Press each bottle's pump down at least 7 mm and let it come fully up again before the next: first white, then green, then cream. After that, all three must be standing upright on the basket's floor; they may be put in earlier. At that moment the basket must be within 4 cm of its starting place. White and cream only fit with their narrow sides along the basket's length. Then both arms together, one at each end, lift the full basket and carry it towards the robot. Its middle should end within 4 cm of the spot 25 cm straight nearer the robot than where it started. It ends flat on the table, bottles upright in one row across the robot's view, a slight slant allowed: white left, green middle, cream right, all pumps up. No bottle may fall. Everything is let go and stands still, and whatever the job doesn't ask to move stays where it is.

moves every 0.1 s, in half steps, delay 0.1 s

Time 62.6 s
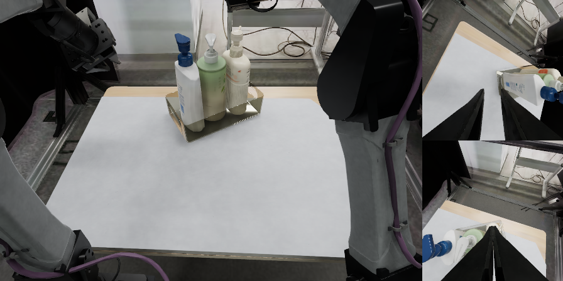C549 R509563408476568569594500533000 L437582381519583552587461530026

R506532489488502496500
R505524495492502497500
R504514499
R504512499
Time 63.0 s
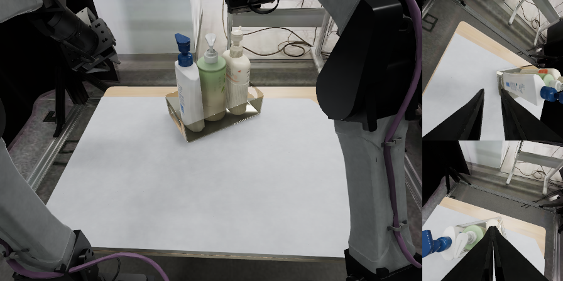C549 R510565406477571566594500533000 L437582381519583552587461530026

R504510499
R502508500
hold
R502496502
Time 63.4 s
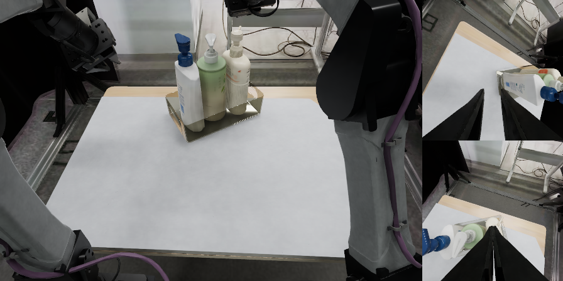C549 R510567406477573565595500533000 L437582381519583552587461530026

R502496502
R500496502
hold
R500496502
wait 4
R505498497499500504524 L509510497496500497500
R509502491499498506524 L519518495495500495500
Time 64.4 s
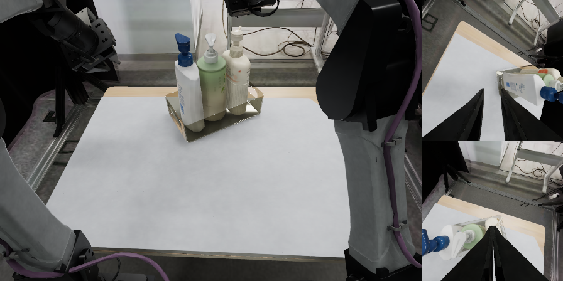C549 R510567406478573565595500532004 L437582381519583552587461530026

R529512472494492513516 L544544489487500490500
R546512453490488523500 L567564484482498485500
R575506447489482533500 L594584483477498482500
R589502451491478541500 L606596485473496479500
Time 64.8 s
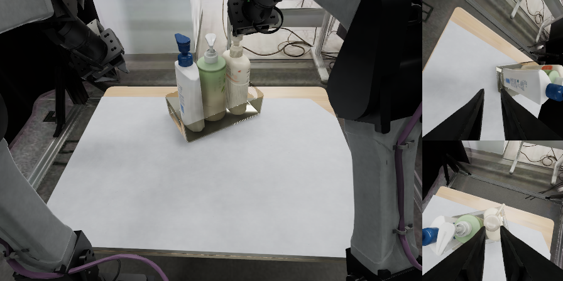C549 R514577401474579556594507534024 L443588378522586546585460533026

R581538473489474541500 L605600492473494481500
R567576488486470536500 L598598497476492484500
R545600511485468532500 L581582513485492490500
R534622526483470528500 L565568523491494492500
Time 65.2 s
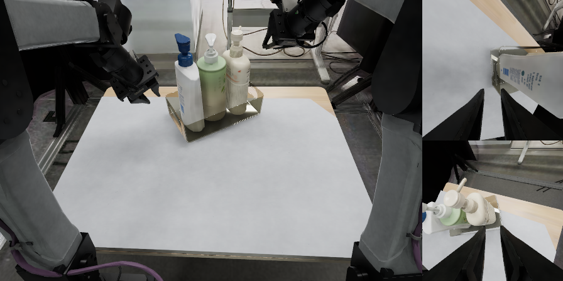C549 R532585398458577548590526536024 L459605375528590532583460540026

R518628527482474523500 L544546529499494494500
R508608524487478518500 L530532529501494496500
R477568515495482515500 L517514523503496496500
R454544511500484512500 L512506516
